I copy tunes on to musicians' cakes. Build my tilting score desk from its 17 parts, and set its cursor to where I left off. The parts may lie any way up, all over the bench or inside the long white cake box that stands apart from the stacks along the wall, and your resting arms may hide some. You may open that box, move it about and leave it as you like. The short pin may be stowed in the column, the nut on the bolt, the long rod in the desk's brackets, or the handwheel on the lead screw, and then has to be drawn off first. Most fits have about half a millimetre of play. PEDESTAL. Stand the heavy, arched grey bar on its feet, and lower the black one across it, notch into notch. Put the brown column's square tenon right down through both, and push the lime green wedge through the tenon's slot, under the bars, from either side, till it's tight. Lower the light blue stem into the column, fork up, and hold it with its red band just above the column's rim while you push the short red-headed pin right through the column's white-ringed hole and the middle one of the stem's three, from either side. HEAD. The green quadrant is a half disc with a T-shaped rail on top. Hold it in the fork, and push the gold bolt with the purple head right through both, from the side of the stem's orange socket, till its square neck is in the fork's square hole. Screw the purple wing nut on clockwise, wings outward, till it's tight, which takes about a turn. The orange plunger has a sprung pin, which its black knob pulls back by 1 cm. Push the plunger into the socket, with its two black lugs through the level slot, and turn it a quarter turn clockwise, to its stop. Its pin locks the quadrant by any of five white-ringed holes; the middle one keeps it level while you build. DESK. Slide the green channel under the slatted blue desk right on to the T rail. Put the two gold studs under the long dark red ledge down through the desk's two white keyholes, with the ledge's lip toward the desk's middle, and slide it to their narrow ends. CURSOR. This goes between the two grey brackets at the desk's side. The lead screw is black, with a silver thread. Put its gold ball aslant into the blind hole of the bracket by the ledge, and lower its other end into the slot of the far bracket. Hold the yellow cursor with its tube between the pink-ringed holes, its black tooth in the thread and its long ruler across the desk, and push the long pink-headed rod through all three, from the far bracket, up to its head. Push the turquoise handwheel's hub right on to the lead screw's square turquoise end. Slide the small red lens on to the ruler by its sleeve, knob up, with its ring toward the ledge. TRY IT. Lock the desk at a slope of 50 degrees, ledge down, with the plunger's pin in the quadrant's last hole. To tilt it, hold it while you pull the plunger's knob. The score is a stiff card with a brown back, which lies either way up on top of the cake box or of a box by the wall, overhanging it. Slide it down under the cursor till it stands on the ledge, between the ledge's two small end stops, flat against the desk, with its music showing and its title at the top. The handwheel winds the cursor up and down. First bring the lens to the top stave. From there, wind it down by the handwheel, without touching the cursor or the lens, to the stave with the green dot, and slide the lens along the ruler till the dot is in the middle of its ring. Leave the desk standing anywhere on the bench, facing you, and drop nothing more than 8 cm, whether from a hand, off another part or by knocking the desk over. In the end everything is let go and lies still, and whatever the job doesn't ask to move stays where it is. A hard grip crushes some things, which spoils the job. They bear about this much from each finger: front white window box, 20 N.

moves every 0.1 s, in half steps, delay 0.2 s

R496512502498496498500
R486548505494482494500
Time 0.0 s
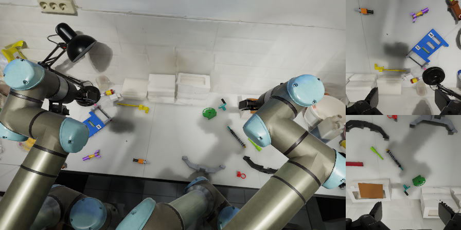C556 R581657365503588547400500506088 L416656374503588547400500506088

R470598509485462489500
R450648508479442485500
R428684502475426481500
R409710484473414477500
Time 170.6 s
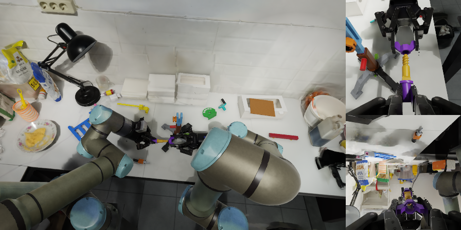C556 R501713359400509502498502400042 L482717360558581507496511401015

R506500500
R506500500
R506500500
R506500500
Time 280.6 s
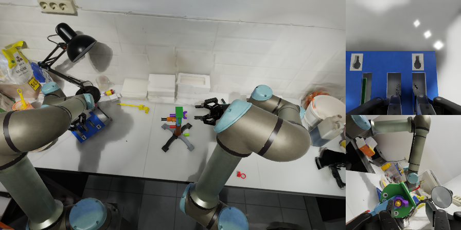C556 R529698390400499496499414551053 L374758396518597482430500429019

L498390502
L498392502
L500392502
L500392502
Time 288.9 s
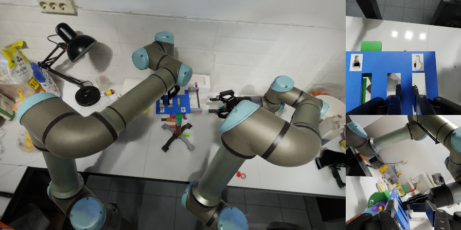C556 R544682389400499496499414551053 L496698402501596472400500497019

hold
L500500498
L500500496502500500490
L500500494
L500498494
L500498494502500500490
L500498494
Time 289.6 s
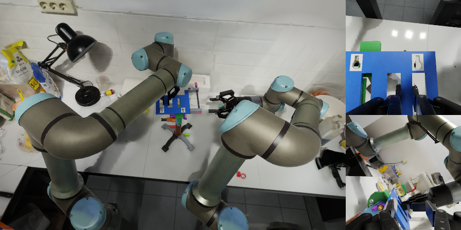C556 R544682389400499496499414551053 L496698402501596472400501497019

L500498494504500502490
L500498494
L500498496
L500500496
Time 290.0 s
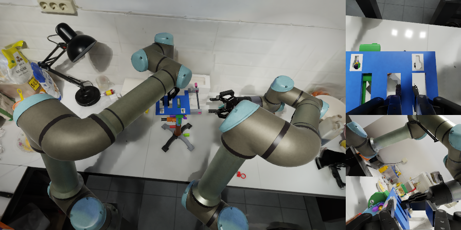C556 R544682389400499496499414551053 L496697401501597474400500497019

L500500494
L500500492
L500500500
L500500500
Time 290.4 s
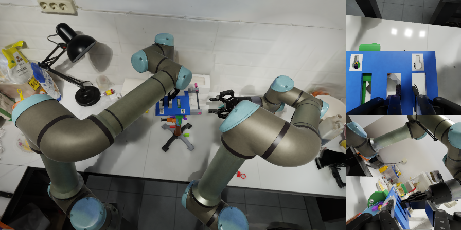C556 R544682389400499496499414551053 L495697400501597474400500497019

hold
hold
hold
L500498500
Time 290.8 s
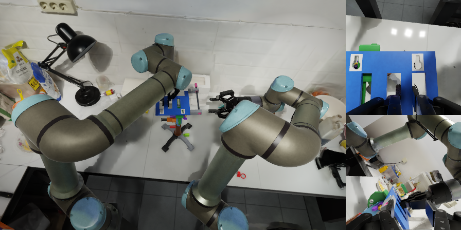C556 R544682389400499496499414551053 L495697400501597474400500497019

hold
L500498502
hold
L502498504
L502500502
L502500500
L500500500
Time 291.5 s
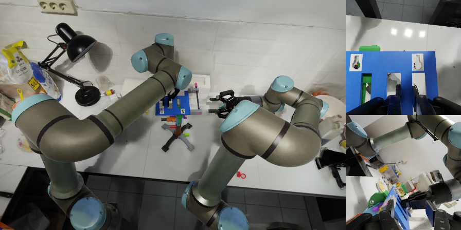C556 R544682389400499496499414551053 L496697400501597474400500497019

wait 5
L500498502
L500498502502500500490
L500498502
L500500502
L500500500
L502500498
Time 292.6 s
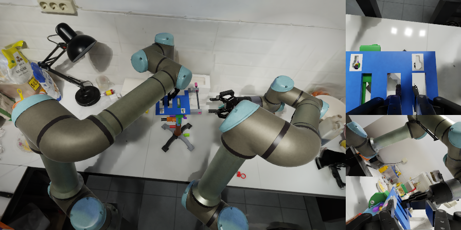C556 R544682389400499496499414551053 L496697401501597475400500497019

L502500496
L502500494
L500500494
L500500494
L500500494
L500500494
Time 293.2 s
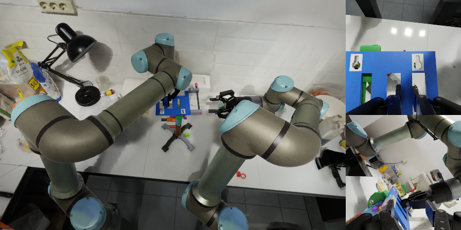C556 R544682389400499496499414551053 L496697400500597475400500497019

L500500494
L502500494
L502500494
L502500494
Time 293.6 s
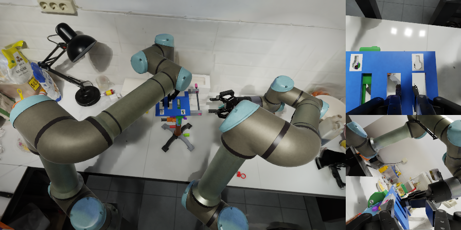C556 R544682389400499496499414551053 L496697399500597475400500497019

L500500494
L500500494
L500500494
L500500494
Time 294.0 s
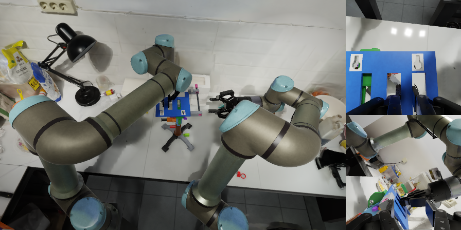C556 R544682389400499496499414551053 L496697398500597475400500497019

L502500494
L502500494
L502500494
L500500494
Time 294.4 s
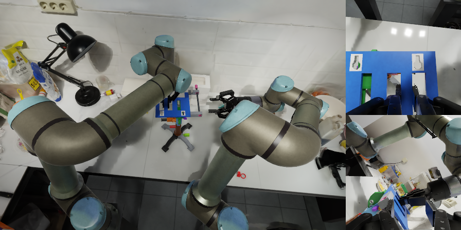C556 R544682389400499496499414551053 L496697397500597475400500497019

L500500494
L500500494
L500500494
L500500492
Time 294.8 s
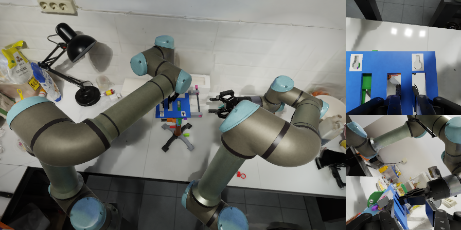C556 R544682389400499496499414551053 L496697396501597475400500497019

L500500500
L500500500
hold
hold
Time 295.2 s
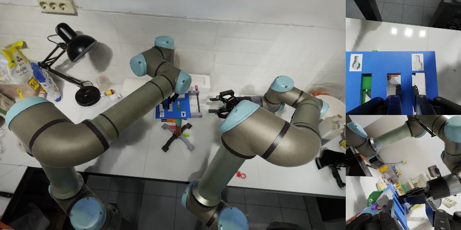C556 R544682389400499496499414551053 L496697396501597475400500497019

hold
L500500500
L500502502
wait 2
L500500502
L500500500
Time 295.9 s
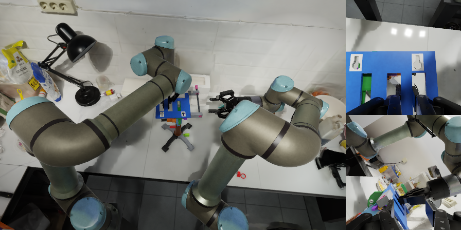C556 R544682389400499496499414551053 L496697396501597475400500497019

hold
L500500496
L500500496
L500500494
L500500494
L500500494
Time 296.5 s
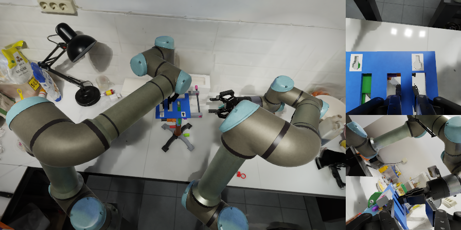C556 R544682389400499496499414551053 L496697396501597475400500497019

L500500494
L502500494
L502498492
L500500492
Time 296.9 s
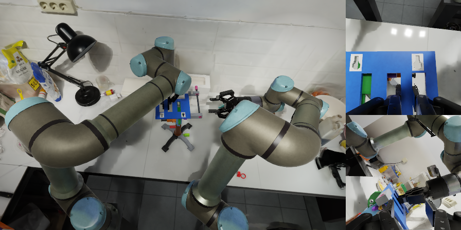C556 R544682389400499496499414551053 L496697395501597475400500497019

L500500492
L500500494
L502498496
L500498494
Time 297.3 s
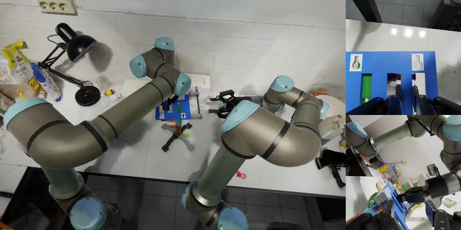C556 R544682389400499496499414551053 L496697394501597475400500497019

L500500494
L500500492
L502500494
L500498492
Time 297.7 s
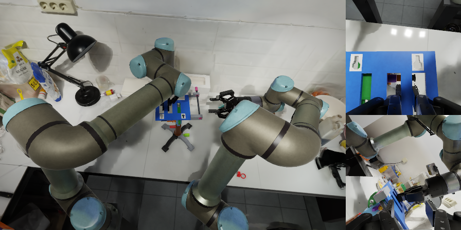C556 R544682389400499496499414551053 L496697393501597475400500497019

L500500494
L500500492
L502500496
L500498494
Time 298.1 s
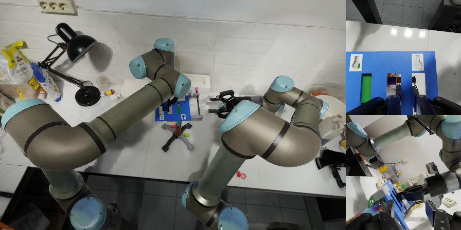C556 R544682389400499496499414551053 L496697392501597475400500497019

L500500494
L500500494
L502500494
L502498494
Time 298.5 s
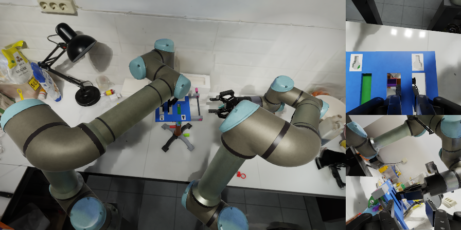C556 R544682389400499496499414551053 L496697391501597475400500497019

L502498492
L500500492
L500500494
L500500496
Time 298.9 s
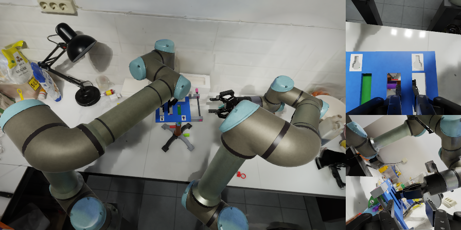C556 R544682389400499496499414551053 L496697390500597475400500497019

L500500494
L500500494
L500500492
L500500494
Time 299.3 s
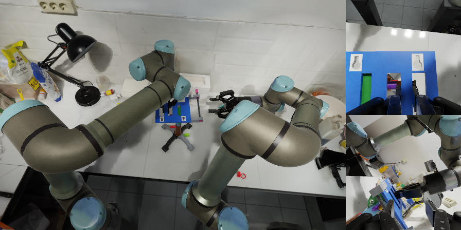C556 R544682389400499496499414551053 L496697390501597475400500497019

L502500492
L502500492
L500500494
L500500494
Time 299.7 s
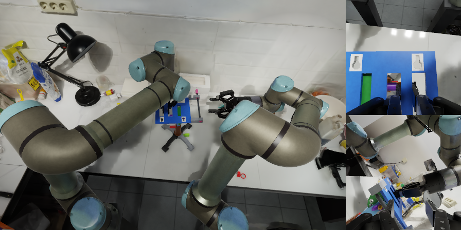C556 R544682389400499496499414551053 L496697389501597475400500497019

L500500494
L500500494
L500500494
L500500494
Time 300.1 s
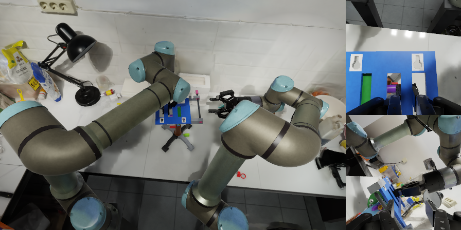C556 R544682389400499496499414551053 L496697388501597475400500497019

L500500492
L500500492
L500500494
L500500494
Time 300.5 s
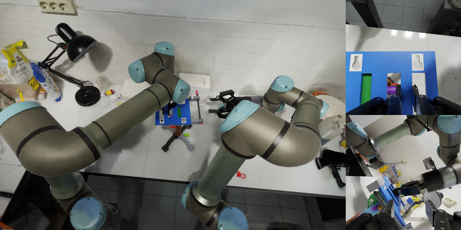C556 R544682389400499496499414551053 L496697387501597475400500497019

L500500494
L502498494
L502500494
L500500494
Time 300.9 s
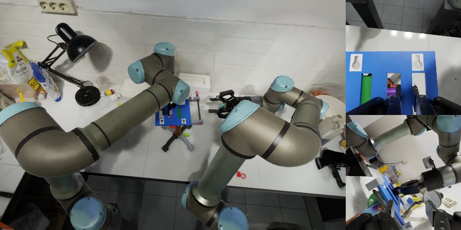C556 R544682389400499496499414551053 L496697386501597475400500497019

L500498494
L500498494
L500500494
L500500492
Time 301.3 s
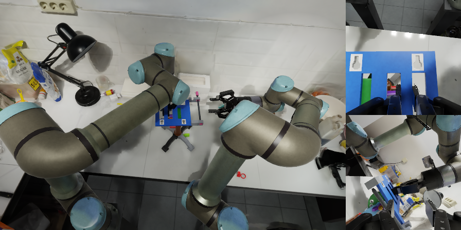C556 R544682389400499496499414551053 L496697385501597475400500497019

L502500494
L502498494
L500500498
hold
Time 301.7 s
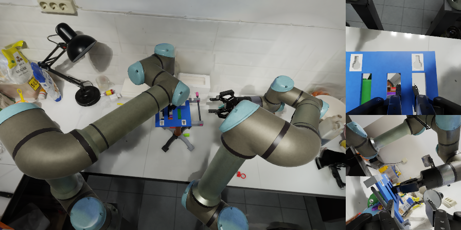C556 R544682389400499496499414551053 L496697384501597475400500497019

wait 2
R498504500502500498500
R496510500506498494500
R494518502511498485500
R492526506515496477500
R493532512521496471500
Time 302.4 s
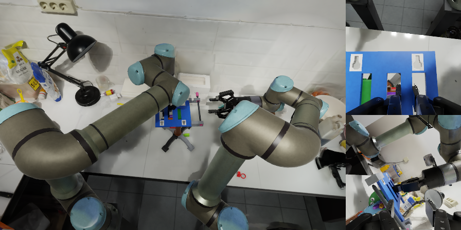C556 R543684389400503495495412548053 L496697384501597475400500497019

R495534520524496465500
R497530526528498461500
R500524534532500458500
R502516542534500458500
